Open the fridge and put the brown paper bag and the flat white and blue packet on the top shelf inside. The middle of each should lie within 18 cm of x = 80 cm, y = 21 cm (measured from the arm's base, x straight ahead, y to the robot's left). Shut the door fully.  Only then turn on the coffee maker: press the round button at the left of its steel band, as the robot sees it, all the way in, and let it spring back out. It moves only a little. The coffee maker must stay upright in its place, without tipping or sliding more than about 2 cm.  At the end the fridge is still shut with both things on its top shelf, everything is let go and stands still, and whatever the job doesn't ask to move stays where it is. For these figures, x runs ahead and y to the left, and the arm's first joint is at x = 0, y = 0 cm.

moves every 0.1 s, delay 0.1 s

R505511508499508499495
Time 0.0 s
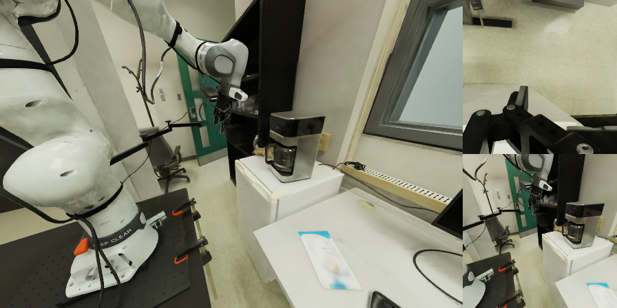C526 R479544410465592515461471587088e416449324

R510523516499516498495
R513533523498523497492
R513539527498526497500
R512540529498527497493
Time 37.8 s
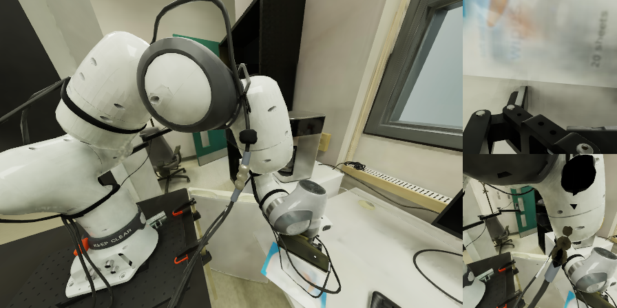C526 R553654324501600500418500558088e485499313

R506501508500503501500
R504500506
R502500503
hold
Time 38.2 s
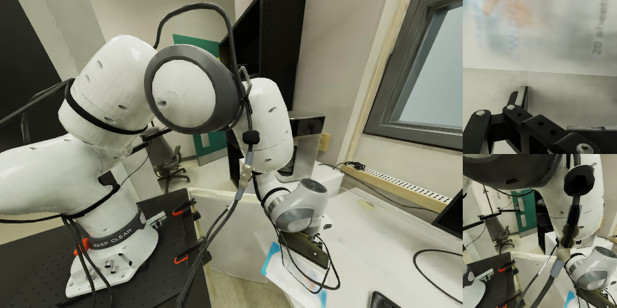C526 R555655327500600501420499560088e485500314

R499500497
R499500497
R499500498
hold
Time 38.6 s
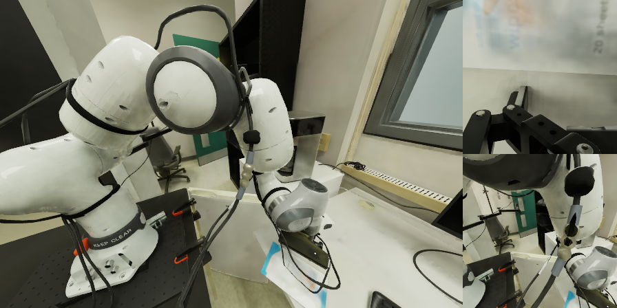C526 R555655326500600500420499560088e485500315

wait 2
R497499498
R494499496
R492498493500499500500
R490498491500498500500
R487498489500497500500
R485498488500495500500
R483498487500494500500
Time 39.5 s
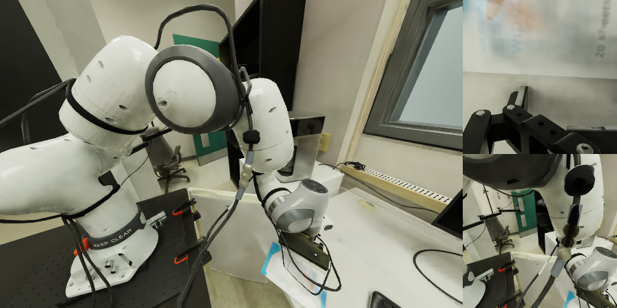C526 R555655325500600500420500560088e485500314

R482498487500494500500
R481498487500494500500
R481498487501494500500
R482498489501494500500
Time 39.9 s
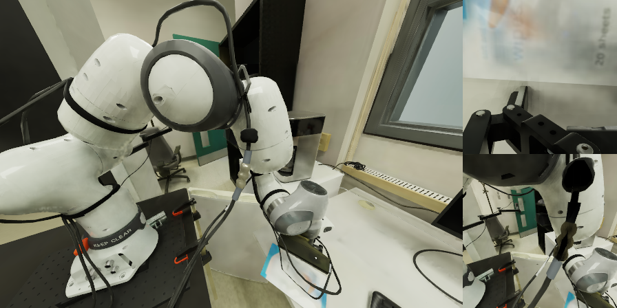C526 R553655323499600500418500558088e485499314

R482498489501494500500
R482498489501494500500
R483498491501495500500
R485498493501496500500
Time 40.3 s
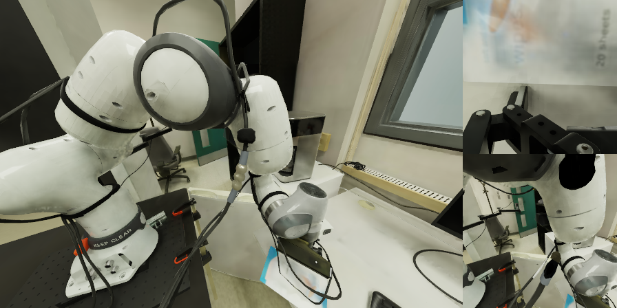C526 R551655321499600500417500556088e484498312

R487498495501496500500
R488498497501496500500
R489498497501496500500
R490498498
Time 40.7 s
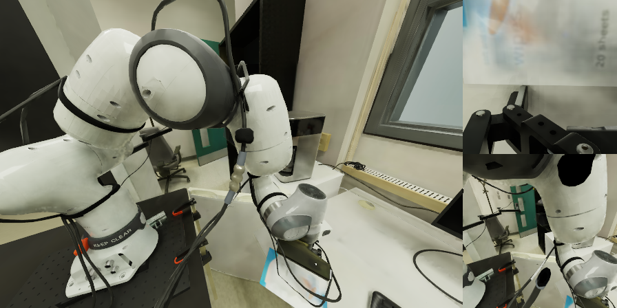C526 R549655319499600499416500554088e484498311

R493498500
R496498502
R498498503
R499498503
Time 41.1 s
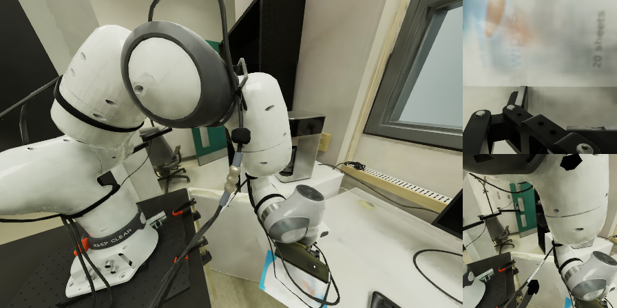C526 R547655319499600500415499553088e484497310

R501499502
R502499502
R503499501
R503499501
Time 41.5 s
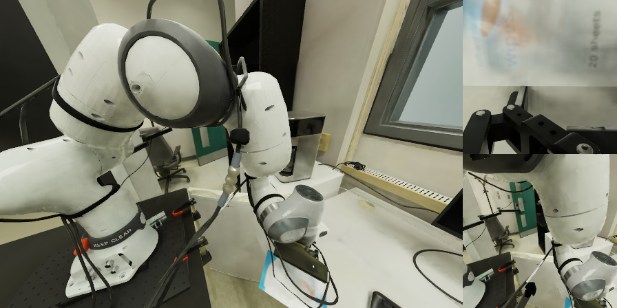C526 R547655319499600501415499552088e484497310

R503499500
R503499499
R503499499
R503499499
R501482502498501501500
R499465505497502503500
